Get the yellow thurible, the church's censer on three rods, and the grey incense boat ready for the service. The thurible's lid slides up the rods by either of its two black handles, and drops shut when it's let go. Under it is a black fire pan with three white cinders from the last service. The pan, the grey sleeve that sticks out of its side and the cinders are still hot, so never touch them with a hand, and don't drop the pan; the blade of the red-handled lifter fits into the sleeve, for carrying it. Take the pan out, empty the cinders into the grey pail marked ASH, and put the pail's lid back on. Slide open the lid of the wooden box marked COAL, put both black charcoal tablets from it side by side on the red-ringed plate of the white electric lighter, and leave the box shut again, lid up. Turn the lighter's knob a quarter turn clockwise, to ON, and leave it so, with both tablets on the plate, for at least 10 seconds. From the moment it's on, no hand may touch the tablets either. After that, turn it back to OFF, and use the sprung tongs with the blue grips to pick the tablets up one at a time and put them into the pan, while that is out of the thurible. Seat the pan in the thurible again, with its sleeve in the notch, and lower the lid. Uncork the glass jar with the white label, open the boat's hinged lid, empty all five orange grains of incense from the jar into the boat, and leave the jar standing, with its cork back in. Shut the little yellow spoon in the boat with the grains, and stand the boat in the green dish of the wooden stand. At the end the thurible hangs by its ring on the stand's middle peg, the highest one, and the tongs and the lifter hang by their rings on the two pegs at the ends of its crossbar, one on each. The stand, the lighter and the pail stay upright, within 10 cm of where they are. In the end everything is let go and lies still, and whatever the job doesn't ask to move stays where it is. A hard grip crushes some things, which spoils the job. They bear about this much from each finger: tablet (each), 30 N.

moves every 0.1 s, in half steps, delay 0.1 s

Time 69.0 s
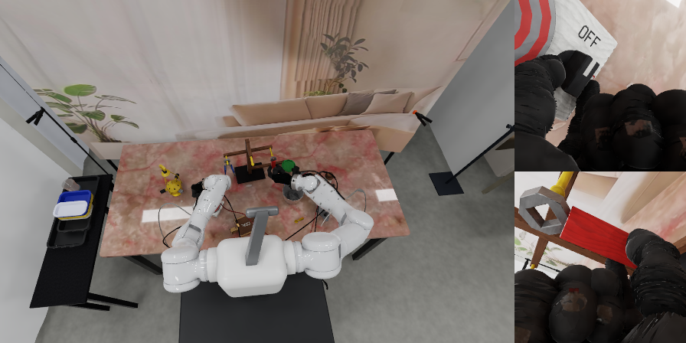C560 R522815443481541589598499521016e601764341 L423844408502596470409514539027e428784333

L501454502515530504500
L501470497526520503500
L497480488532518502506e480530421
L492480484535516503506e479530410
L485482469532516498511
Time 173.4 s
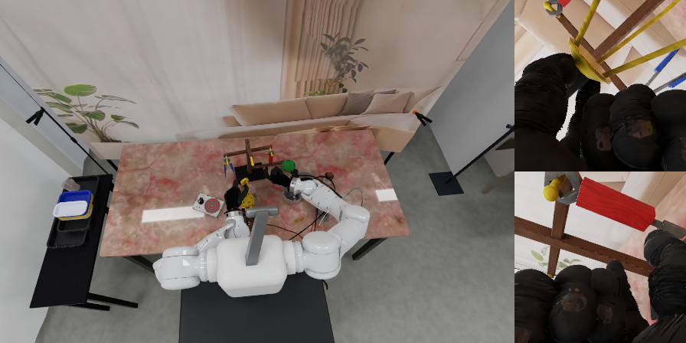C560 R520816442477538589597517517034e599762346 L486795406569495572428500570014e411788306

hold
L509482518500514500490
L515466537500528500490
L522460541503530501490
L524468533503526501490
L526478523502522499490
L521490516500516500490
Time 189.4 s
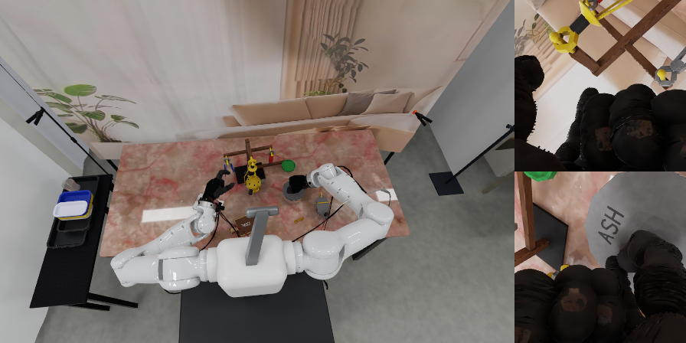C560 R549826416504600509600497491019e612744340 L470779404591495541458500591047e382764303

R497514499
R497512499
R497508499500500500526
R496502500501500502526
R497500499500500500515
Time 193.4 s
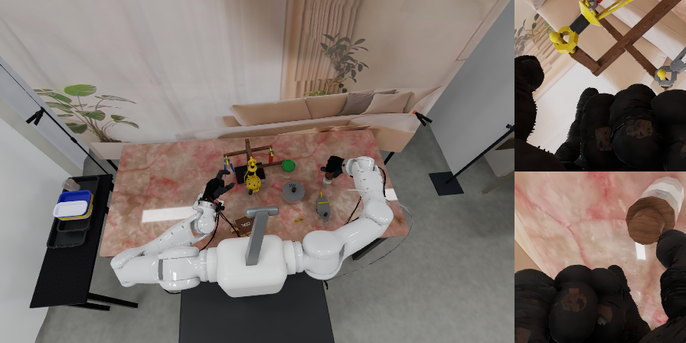C560 R601822440500600499571499430046e612744342 L470779404591495541458500591047e382764303

R512508506499504498500
R506504504
R503502501
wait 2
R502512499
R503524496
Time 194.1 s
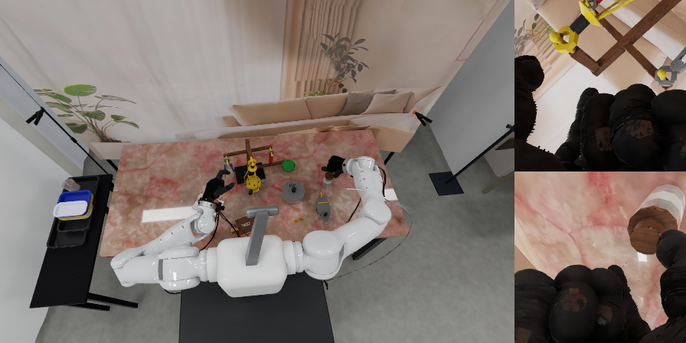C560 R602824441501600499570499429046e610745343 L470779404591495541458500591047e382764303

R502532495498502501500
R502534495
R500532496
R500534496
R502522495497500499465
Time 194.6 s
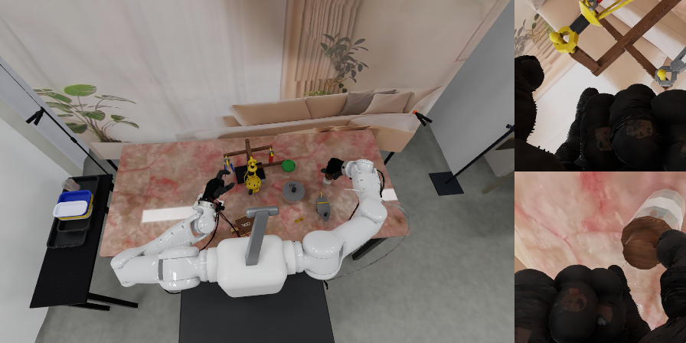C560 R602830441500600499569499428046e608748345 L470779404591495541458500591047e382764303

R502512495497500499465
R501504497500500500490
R501504497500500500491
R501504497500500500491
R503504496500500500491
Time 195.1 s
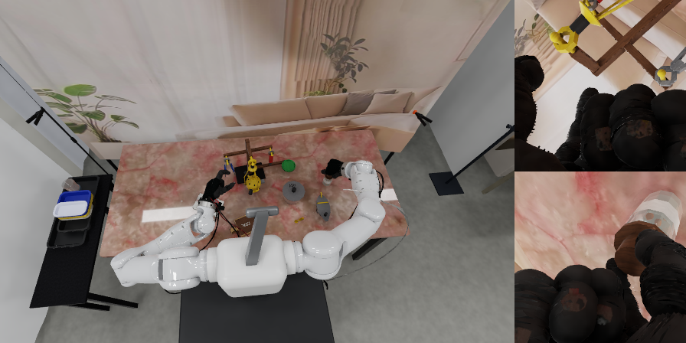C560 R602832441500600498569499428026e608749345 L470779404591495541458500591047e382764303

R503474496
R504446498
R504454503
R503476505
R501494502
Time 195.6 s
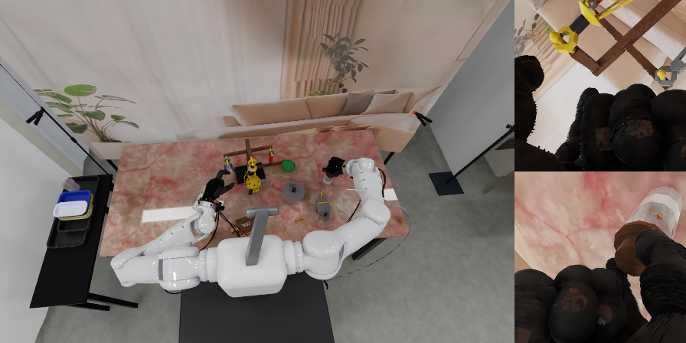C560 R602826440500600498569498428026e610746343 L470779404591495541458500591047e382764303

R501496502
R501496502
R501496502
R501496502
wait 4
R471492500
R442484499
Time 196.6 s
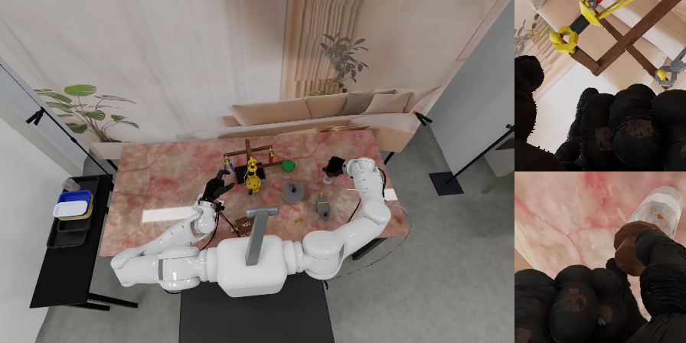C560 R602825441500600498569499428026e611746342 L470779404591495541458500591047e382764303

R438486496
R440508495499496503490
R437524499
R440528500
R447540501
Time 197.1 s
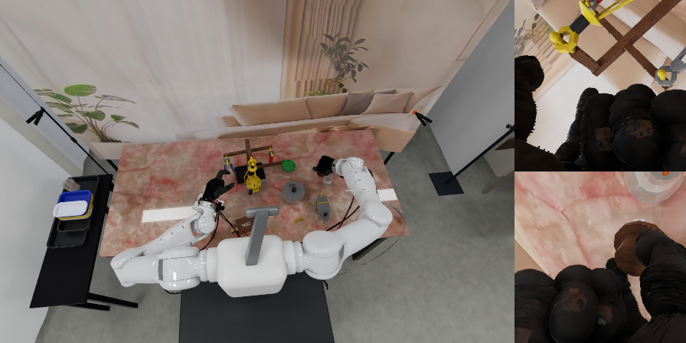C560 R588824441499600498569499428026e611747341 L470779404591495541458500591047e382764303

R454556502501500502490
R460556499
R470558492499500503490
R478556495
R480554492
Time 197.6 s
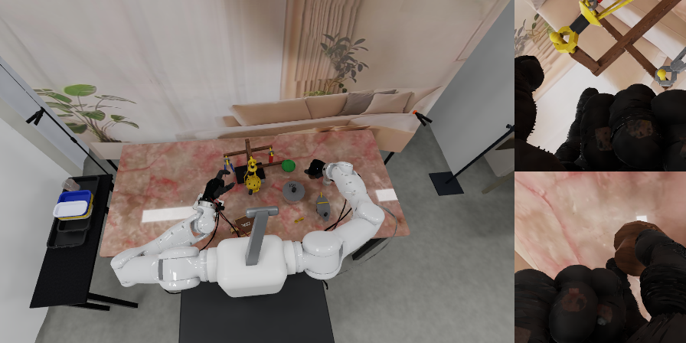C560 R579835443498600500569502428026e607752344 L470779404591495541458500591047e382764303

R482542495
R489534496
R493530495
R496526495
R496520495
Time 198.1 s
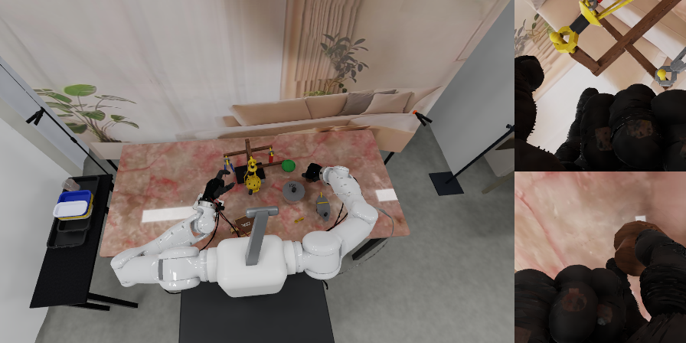C560 R577843442497600500569502428026e603756345 L470779404591495541458500591047e382764303

R496518495
R497520495
R497522495
R498522496
R496516497
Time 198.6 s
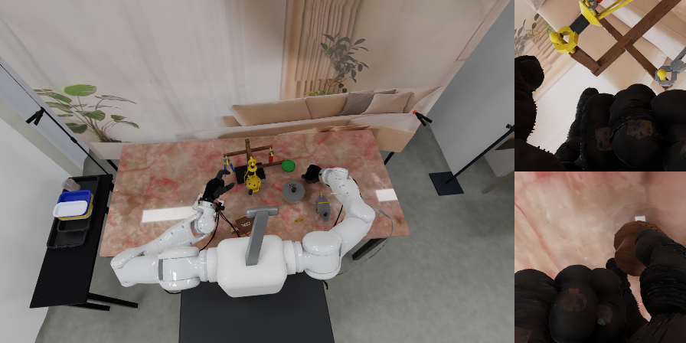C560 R577847442497600500569502428025e601758346 L470779404591495541458500591047e382764303

R496510495498500501527
R496506495498500501527
R496506497498500501516
R496506497
R496504497
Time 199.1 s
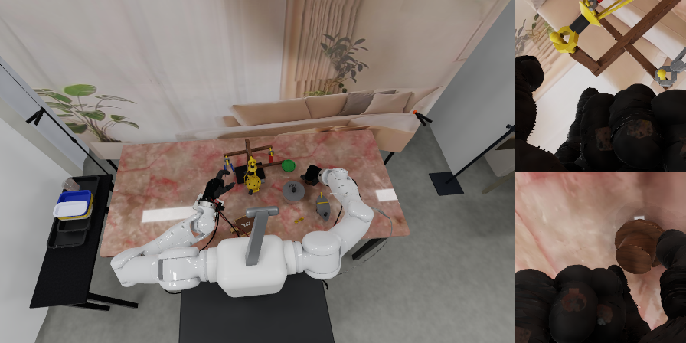C560 R576848442497600499569501427046e600758347 L470779404591495541458500591047e382764303

R498502496
R498502496
hold
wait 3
R502472499
R502442499501502502500
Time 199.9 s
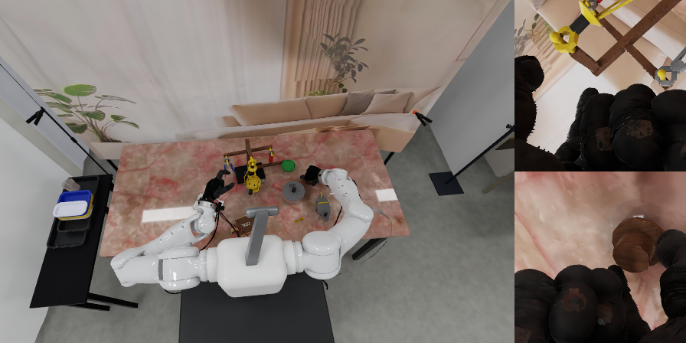C560 R576848441497600498569501428046e601758346 L470779404591495541458500591047e382764303

R511428490507512510500
R517432476512518516500
R530450448510522517500
R536458432509524520500
R539470424508522516492
